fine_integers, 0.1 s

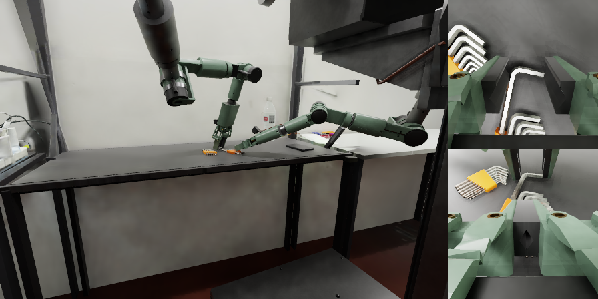R 443 44 24, 69 58 -43, 62 -78 -7, 0. L 530 100 20, 26 19 -95, 59 -81 0, 33. Camera -377 448 226, 90 -37 -23, -38 -92 0
44266,4386,2435,-22450,-7261,-13805,0,53045,9992,1993,-28587,-9318,-4666,3264

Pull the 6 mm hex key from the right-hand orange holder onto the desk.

44266,4386,2435,-22450,-7261,-13805,0,53793,10274,2080,-28531,-9482,-4745,2063
